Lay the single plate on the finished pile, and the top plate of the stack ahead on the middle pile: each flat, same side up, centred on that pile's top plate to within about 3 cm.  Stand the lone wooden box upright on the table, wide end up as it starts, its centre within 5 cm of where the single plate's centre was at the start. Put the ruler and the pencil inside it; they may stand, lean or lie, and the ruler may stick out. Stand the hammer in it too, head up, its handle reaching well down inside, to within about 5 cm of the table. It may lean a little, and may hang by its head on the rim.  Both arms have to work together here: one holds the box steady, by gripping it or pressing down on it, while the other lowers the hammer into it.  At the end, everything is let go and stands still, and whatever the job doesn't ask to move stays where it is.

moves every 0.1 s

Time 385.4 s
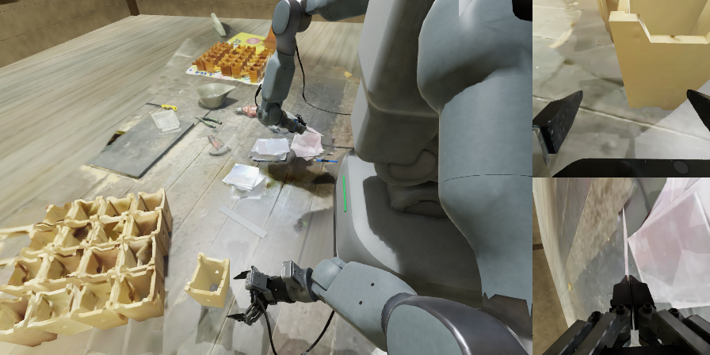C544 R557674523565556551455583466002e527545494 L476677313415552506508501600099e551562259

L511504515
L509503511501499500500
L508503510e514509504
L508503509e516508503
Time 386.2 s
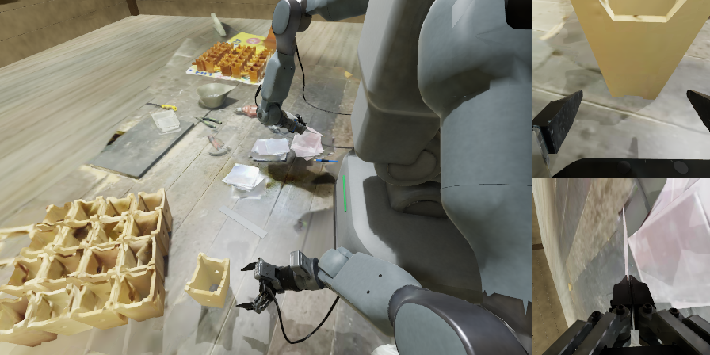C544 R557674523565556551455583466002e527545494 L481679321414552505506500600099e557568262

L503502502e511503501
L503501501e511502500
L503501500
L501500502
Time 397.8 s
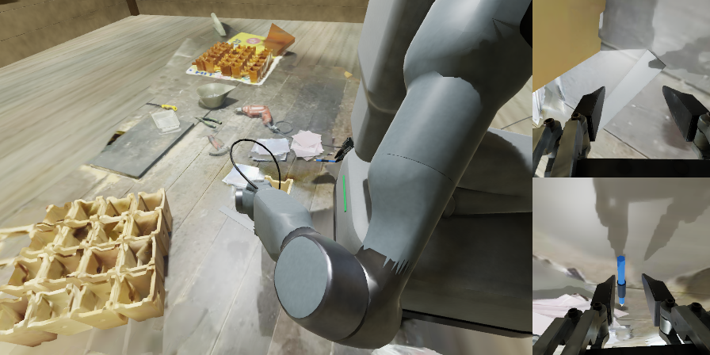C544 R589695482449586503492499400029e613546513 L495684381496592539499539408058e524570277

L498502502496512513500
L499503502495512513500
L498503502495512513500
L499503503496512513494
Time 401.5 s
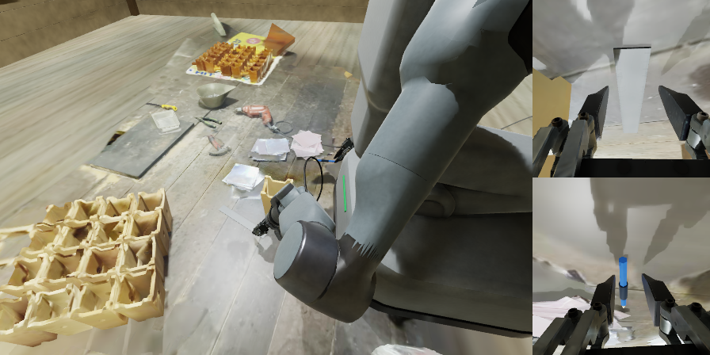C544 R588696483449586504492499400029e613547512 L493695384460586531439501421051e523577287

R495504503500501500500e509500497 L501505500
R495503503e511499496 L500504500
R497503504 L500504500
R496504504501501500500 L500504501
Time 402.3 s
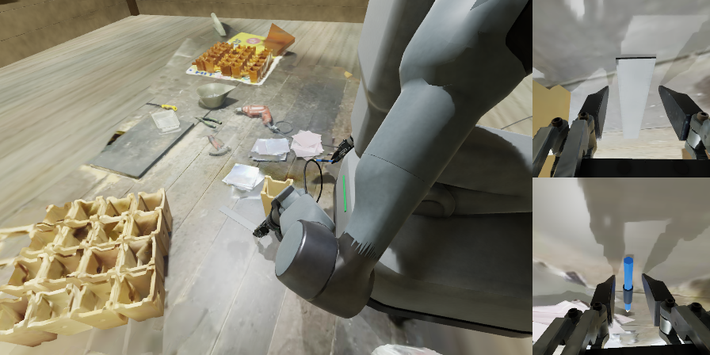C544 R585699484449586505490500400029e617548510 L494698384460586531439500421051e524579288

R501502501 L500503500
R500500500 L500500500
L500500500
R500499500
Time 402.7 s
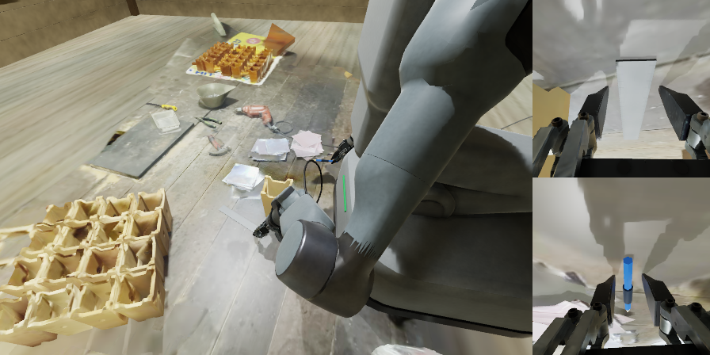C544 R585699484449586505490500401029e618548510 L494699385460586531439501421051e524579288

R500498500
hold
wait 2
L500501500
L500502500
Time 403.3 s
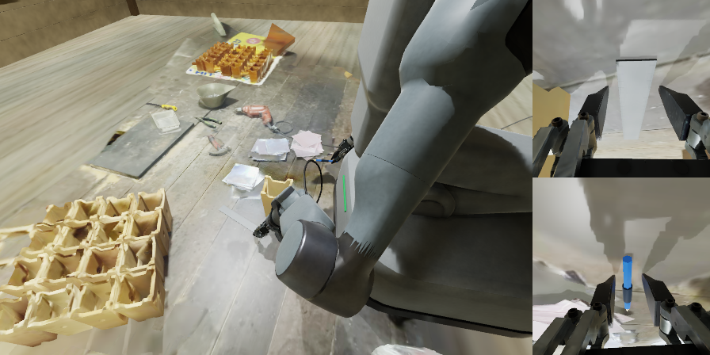C544 R585699484449586505490500401029e618548510 L494699385460586531439501421051e524579288

L500503500
L500504499
L500500500
L500500500
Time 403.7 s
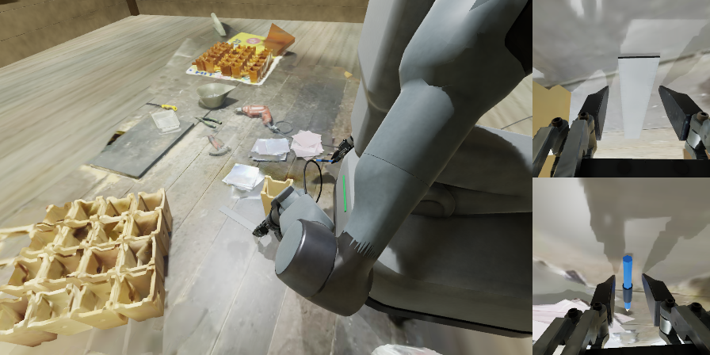C544 R585699484449586505490500401029e618548510 L493699385460586532439501421051e524579289

L500499500
L500498499
hold
hold
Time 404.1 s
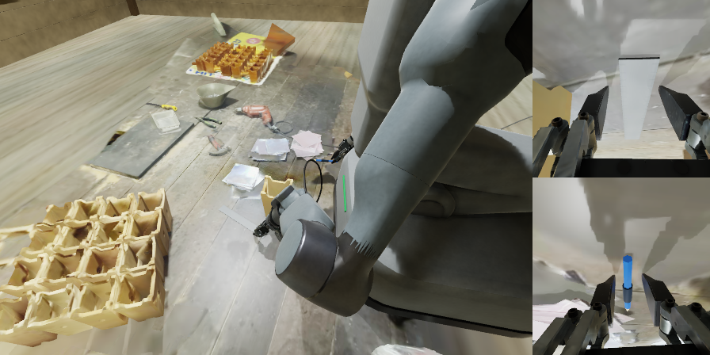C544 R585699484449586505490500401029e618548510 L494698385460586531439501421051e524579289

hold
R500500500500500501471 L499499500501500501460
R500500500500500501471 L498499500501500501460
R501501500500500500482 L500500500500500500460
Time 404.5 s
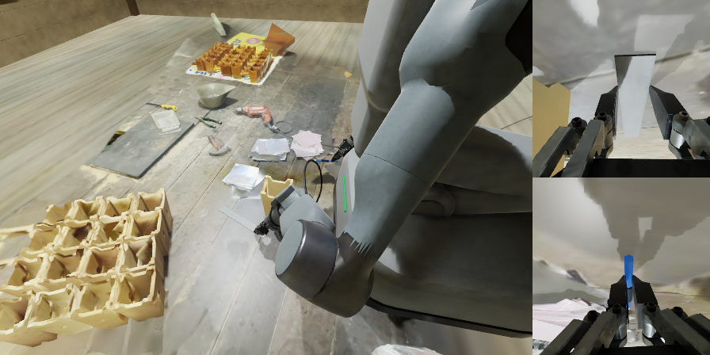C544 R585699484449586505490500401007e618548510 L493698385459586532439501421031e524579289

R500501500500500500494 L501501500500500500469
R500501500500500500494 L501501500500500500469
R500501500500500500494 L501501500500500500469
R499482499495504497494 L501477497501497495490
R499463498491509493494 L501453494503494491490
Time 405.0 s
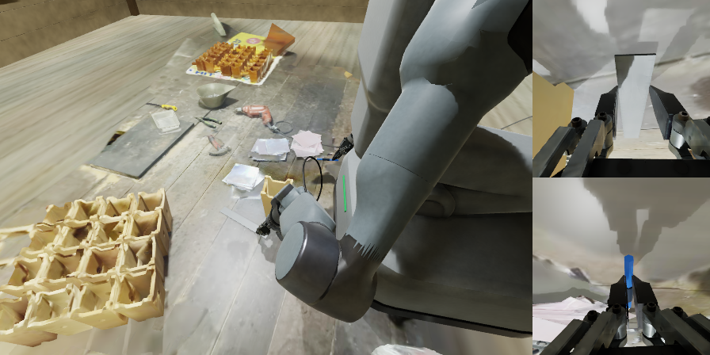C544 R586694486452588504485497401007e616543512 L495694383464588530442504419031e523576285

R490460493489510493494 L496438500506491490490
R483466483488510493494 L499438506507489488490
R479471482488510493494 L502444507507489487490
R475474483488510494494 L501449507507489488490
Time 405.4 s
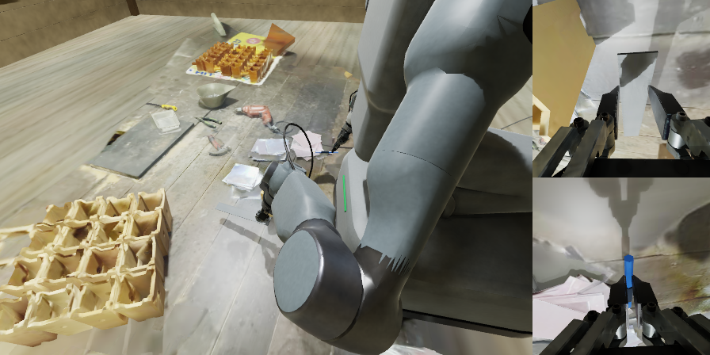C544 R581682482464593496468484407007e608527519 L496672382476592532459520411020e523567275

R473478482489509495494 L501454506506490488472e506488485
R474480484490509495494 L502458505506490488490e506490487
R481486489493506497494 L500472504505493493500
R500500500500500500494 L500500500500500500500
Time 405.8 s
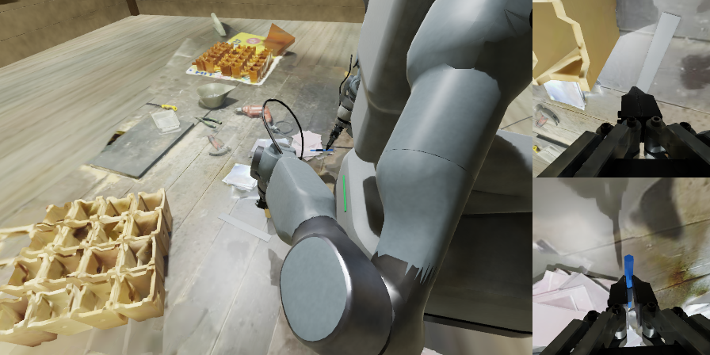C544 R573675477468594490458476412007e603520521 L496659383484592536472530409000e525563271

R500500500500500500494 L500500500500500500500
L503498500
R494497499 L499496500
R498499499 L499498501
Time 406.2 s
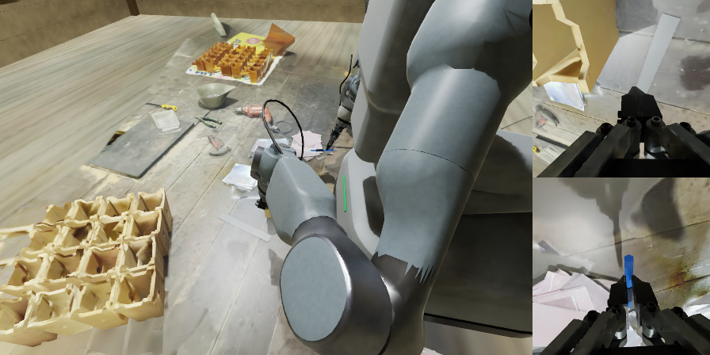C544 R574675477469594490457476413007e603520521 L497660383485592536473531409000e525563271

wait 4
L499515498497503506528
L498530495494506512528
L507526495496504506522
L507526494496504506518
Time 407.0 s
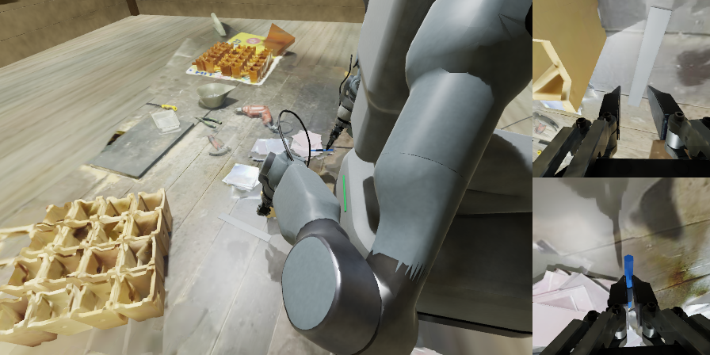C544 R573675477469594489457476413007e603520521 L497666382477592533465523409026e525566273

L499531495494506512513
L507528495495504506509
L507529495496503505511
L499532496496504509509
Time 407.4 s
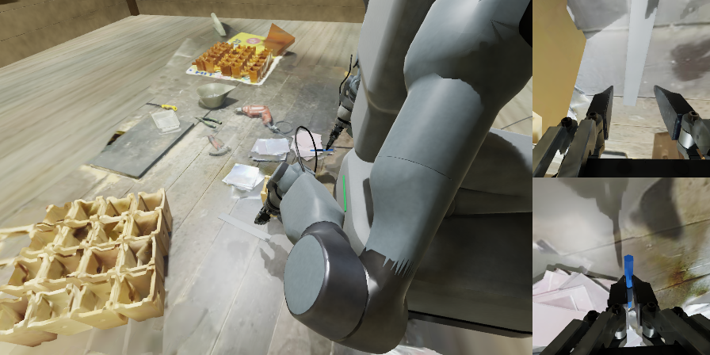C544 R573675477469594489457476413007e603520521 L495677382464589529456511411043e526571277

L508536496495504507506
L506523495497502503500
L503518497498501502500
L500518498498501503500
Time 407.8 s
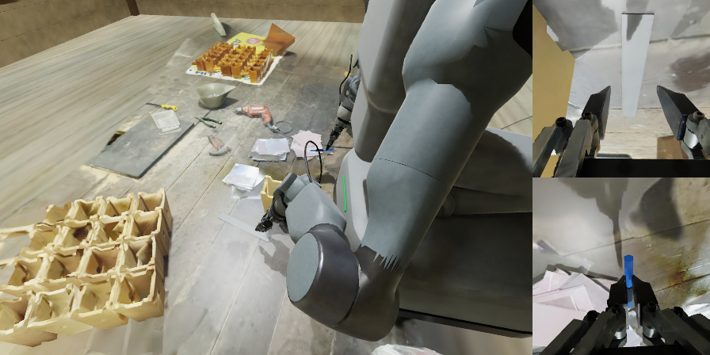C544 R573675477469594489457476413007e603520521 L495685381459587527452505412047e527576281

L505520499498502502500
L504517498e507508505
L503513498499501501500e507507503
L502511498
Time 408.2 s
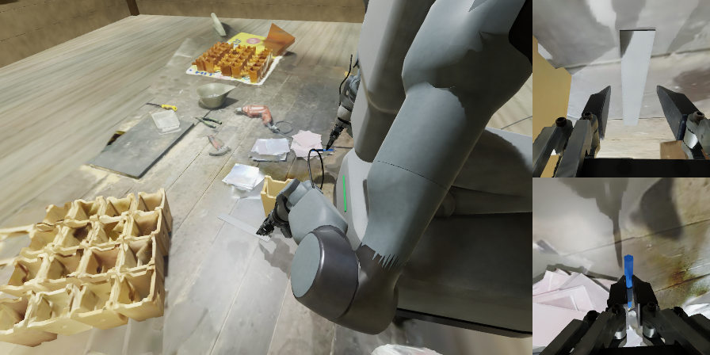C544 R573675477469594489457476413007e603520521 L496691381458587526451502413047e529579283

L501510499499501501500
L501510499
L503510499
L503509499499500501500
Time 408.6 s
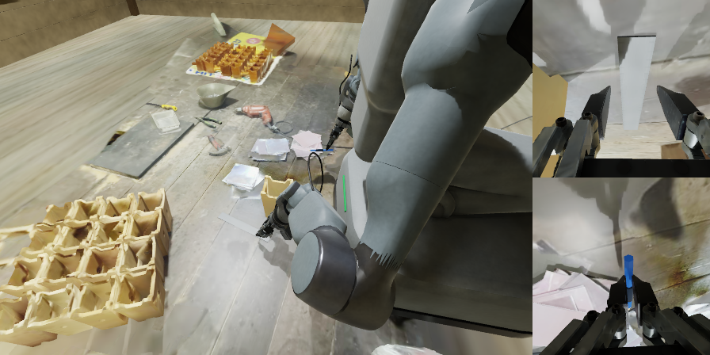C544 R573675477469594489457476413007e603520521 L496694381457586526450501413047e529580285

L503506499
L504504499
L502502499
L502502499
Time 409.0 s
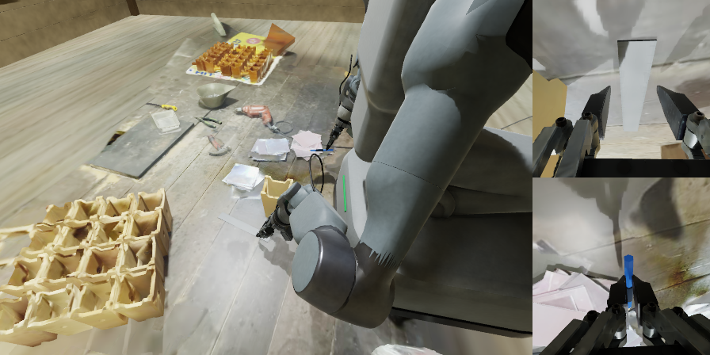C544 R573675477469594489457476413007e603520521 L496695381456586525450500413047e530581285

L502502500
L502502500
L502501500
L502501500
L502501499
L502501499
L502501500
L502501500
L502501500
L502501500
L502501500
L502501500
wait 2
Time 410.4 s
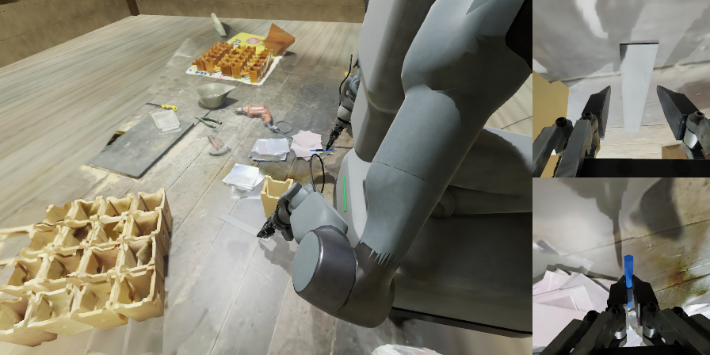C544 R573675477469594489457476413007e603520521 L497695381456586525450500413047e530581286

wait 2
L500502499
L500504498
L501506498
L501506499
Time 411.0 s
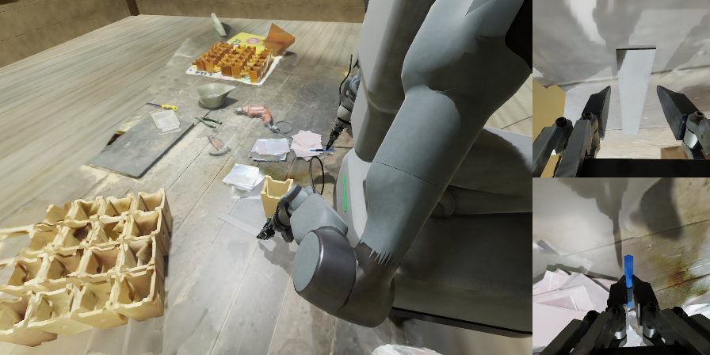C544 R573675477469594489457476413007e603520521 L496697380456586525450500413047e530581286

L501505500
L501503500
L501503500
L501503500
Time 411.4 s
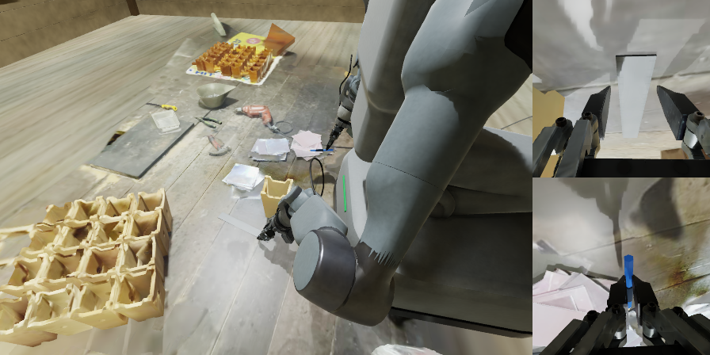C544 R573675477469594489457476413007e603520521 L497698380456586525450500413047e530582286

L500503500
L500503501
L500503501
L500500500
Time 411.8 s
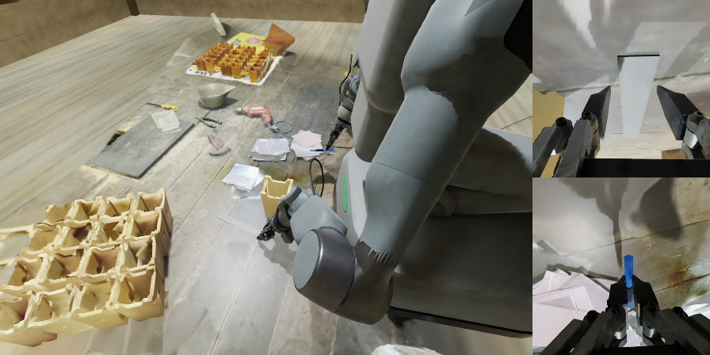C544 R573675477469594489457476413007e603520521 L496698381456586526450500413047e530582287

L500500500
hold
L500499500
L500498500
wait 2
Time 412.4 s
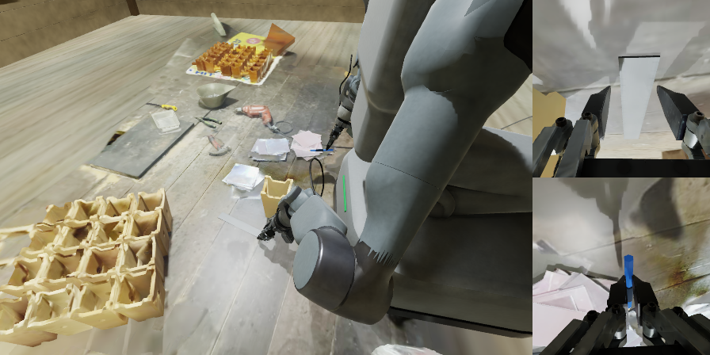C544 R573675477469594489457476413007e603520521 L497698381456586525450500413047e530582287

hold
L499500498
L500501497
L500501498500500500460
L500500499500500500460
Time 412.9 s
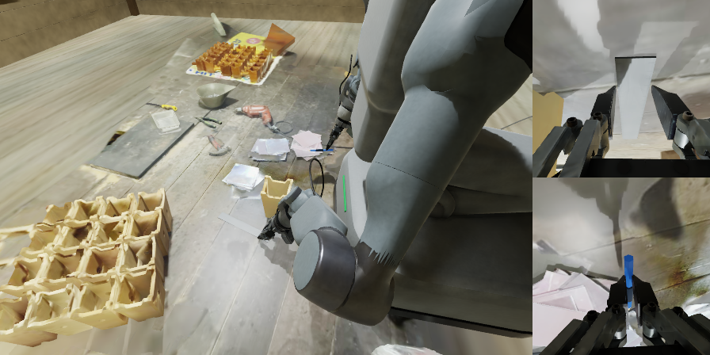C544 R573675477469594489457476413007e603520521 L497698380456586525450500413036e530582286

L501500499500500500464
L501501500500500500469
L501501500500500500469
L501500500500500500469
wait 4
R491494494497503498494 L500492499501499499490
